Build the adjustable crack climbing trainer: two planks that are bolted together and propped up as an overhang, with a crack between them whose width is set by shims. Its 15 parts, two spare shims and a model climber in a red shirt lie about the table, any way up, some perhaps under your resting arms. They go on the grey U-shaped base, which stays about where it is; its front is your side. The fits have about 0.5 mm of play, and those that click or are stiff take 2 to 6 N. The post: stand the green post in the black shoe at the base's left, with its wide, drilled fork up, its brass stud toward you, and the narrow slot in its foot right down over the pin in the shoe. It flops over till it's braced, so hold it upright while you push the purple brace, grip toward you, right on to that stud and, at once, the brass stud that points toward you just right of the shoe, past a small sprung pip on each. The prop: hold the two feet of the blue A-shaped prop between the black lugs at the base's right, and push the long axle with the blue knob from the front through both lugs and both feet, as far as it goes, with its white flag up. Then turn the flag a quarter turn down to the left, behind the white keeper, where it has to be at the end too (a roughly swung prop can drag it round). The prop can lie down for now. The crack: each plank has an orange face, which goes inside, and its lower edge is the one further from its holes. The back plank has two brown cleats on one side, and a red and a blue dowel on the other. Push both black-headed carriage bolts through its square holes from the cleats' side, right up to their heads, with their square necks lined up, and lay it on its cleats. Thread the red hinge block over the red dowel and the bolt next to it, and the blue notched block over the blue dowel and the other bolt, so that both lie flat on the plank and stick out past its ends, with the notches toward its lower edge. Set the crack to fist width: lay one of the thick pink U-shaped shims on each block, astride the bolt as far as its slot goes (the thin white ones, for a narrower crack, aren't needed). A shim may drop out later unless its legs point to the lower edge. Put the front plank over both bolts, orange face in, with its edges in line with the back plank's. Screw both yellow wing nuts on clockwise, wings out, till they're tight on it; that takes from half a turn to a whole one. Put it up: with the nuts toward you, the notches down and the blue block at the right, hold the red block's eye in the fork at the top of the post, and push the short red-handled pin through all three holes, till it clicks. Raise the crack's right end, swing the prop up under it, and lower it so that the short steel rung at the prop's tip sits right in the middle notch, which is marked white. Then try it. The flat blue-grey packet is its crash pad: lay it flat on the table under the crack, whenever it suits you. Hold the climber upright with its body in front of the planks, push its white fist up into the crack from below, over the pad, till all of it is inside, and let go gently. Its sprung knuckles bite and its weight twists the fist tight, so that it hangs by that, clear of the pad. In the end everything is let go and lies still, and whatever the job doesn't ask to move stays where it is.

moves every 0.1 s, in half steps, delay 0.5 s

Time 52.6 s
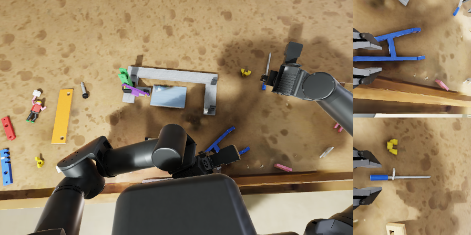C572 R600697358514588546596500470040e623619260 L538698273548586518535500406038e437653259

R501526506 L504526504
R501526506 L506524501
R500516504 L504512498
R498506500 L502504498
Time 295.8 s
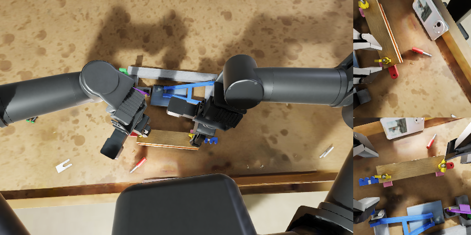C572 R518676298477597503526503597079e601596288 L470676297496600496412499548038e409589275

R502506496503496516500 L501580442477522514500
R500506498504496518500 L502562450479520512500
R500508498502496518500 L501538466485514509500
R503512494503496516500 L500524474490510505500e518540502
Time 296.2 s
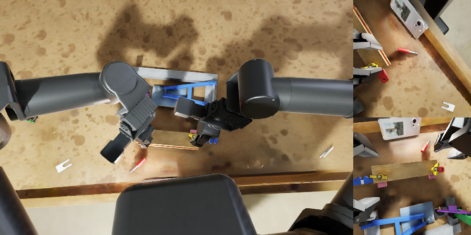C572 R518676298466594504522504597079e608598283 L470681288484598486421496562038e416591279

R502514496503496516500 L499512488496504504500e500530498
R503516494503496516500 L503508492
R502516496503496516500
R503518494503496516500
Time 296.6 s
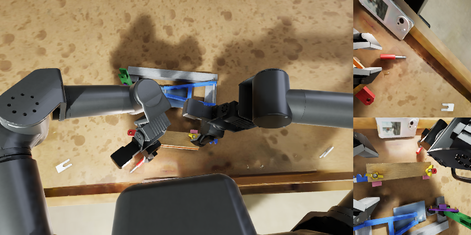C572 R517677299452587506518503598079e617601275 L470695278471592475433499574038e428601284

R504520496503496516500
R505522494503498514500
R504520496503498512500 Le490514495
R504518496501498510500 Le490514495
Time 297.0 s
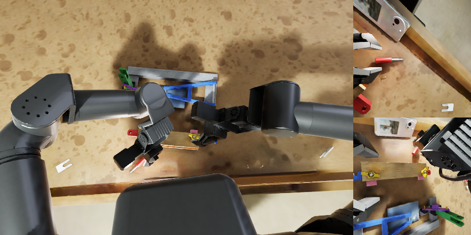C572 R517678299442581507514502599079e621603269 L470697276469591474435500576038e429605284

R504514498 L500500496
R504508498
hold
hold
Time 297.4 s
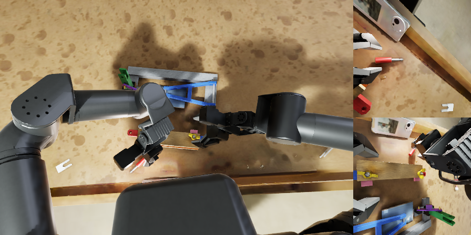C572 R517681299432573508511499599079e625606263 L470697276469591474434499575038e429606284

L496514498
L494530497
L492540495
L494542495
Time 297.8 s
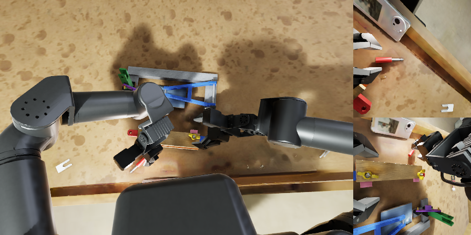C572 R517683299430571508511499599079e626607262 L470697276469591474434500575038e428608283

L495538494
L497532492e497536490
L497526492e497532490
L497526492
L499514494
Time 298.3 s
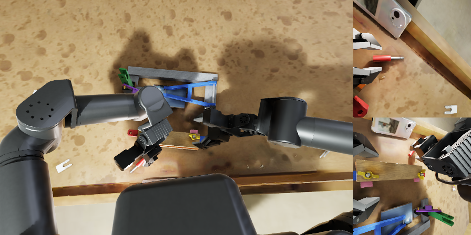C572 R517683299430571508511499599079e626607262 L468704277469592474434499575038e428612282

L500504496
L502500498500500500462
L502500498500500500462
L500500500500500500475
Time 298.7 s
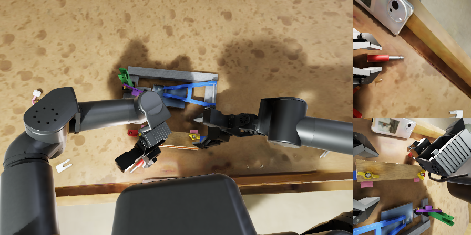C572 R517683299430571508511499599079e626607262 L467709276469591474434499575038e428617281

L500502500500500500485
L500502500500500500485
L500500500500500500485
hold
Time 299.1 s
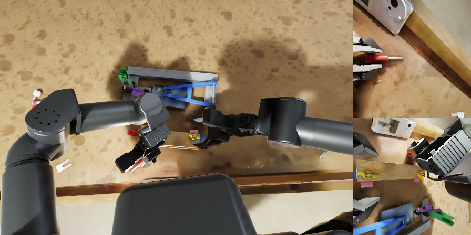C572 R517683299430571508511499599079e626607262 L467710275469591474434499575021e428619281

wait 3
R488504499 L500486500
R476506496 L500472500
R449512492 L497472506504494500490
R429518490 L495478508508488501490
R425518487 L489482511512476499490
R431516488 L487484515516466497490
R451510492 L486482517516460497490
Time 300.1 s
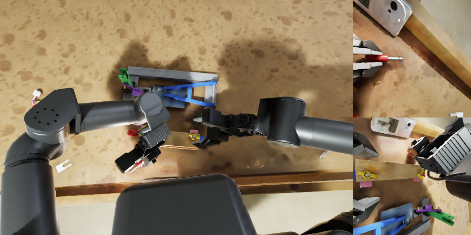C572 R515684299430571508511499599079e624608264 L468707275469591473434500575016e426617281

R464506493 L486480517516460497490
R484504499 L486482519516460497490
R492502499 L486482519514460495490e437500460
L486482519514460495490e441504459
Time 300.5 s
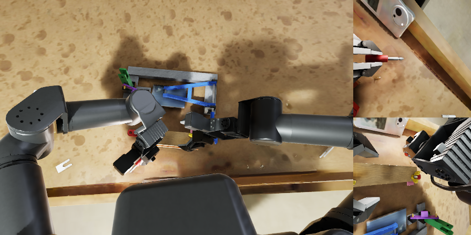C572 R502687297430571509512499599079e617612272 L467704277474594476423495563016e419613279

L487486515512460495490
L487486515510464495490
L486486517508464495490
L486486517509464493490
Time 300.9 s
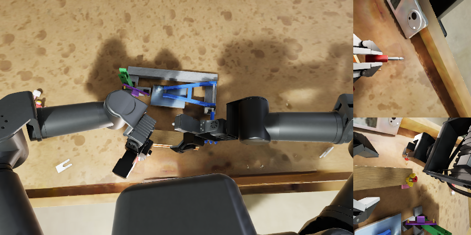C572 R498688296430571508511500599079e613614276 L465701280481596480409491541016e408610274

L486486517509462493490
L486486517508464495490
L489486515506466495490
L489488513505468492490
